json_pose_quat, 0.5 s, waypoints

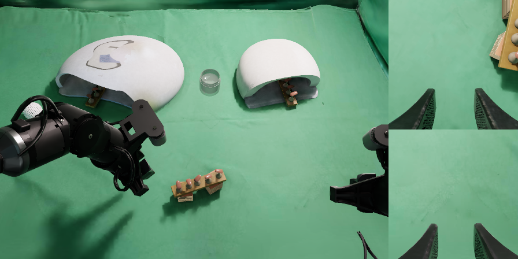R 200 -286 152, 49 -2 -87, -1 -100 1, 29. L 274 82 80, 21 -33 -92, -86 -51 -1, 33. Camera -1 -13 681, 50 0 -86, -1 -100 0
{"right": {"position": [0.200, -0.286, 0.152], "rotation": [0.008, 0.967, -0.005, 0.255], "gripper": 0.029}, "left": {"position": [0.274, 0.082, 0.080], "rotation": [0.095, 0.850, -0.487, 0.177], "gripper": 0.033}}

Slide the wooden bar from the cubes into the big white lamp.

{"right": {"rotation": [0.007, 0.967, -0.006, 0.254], "gripper": 0.030}, "left": {"position": [0.233, 0.038, 0.079], "rotation": [0.120, 0.793, -0.573, 0.170], "gripper": 0.034}}
